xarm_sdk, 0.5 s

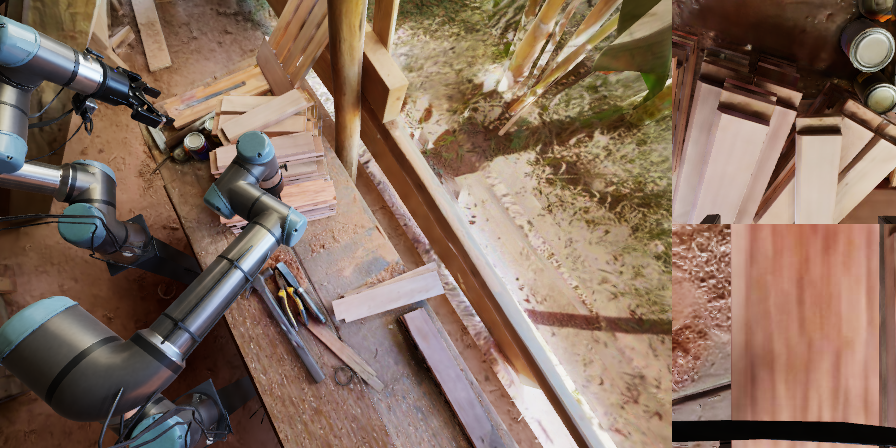R 513 113 163, -1 0 -100, 30 95 -1, 72. L 375 367 402, 46 1 -89, 0 100 0, 88. Camera 481 -303 1100, 15 27 -95, 87 -50 0
right.set_servo_cartesian([512.6, 112.8, 163.5, -179.7, -0.3, 162.5])
right.set_gripper_position(699)
left.set_servo_cartesian([375.2, 366.7, 402.3, 179.7, 27.6, -179.9])
left.set_gripper_position(850)

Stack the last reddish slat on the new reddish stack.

right.set_servo_cartesian([515.6, 121.4, 142.2, -179.7, -0.3, 162.5])
right.set_gripper_position(361)
left.set_servo_cartesian([375.2, 366.8, 402.3, 179.7, 27.7, -179.9])
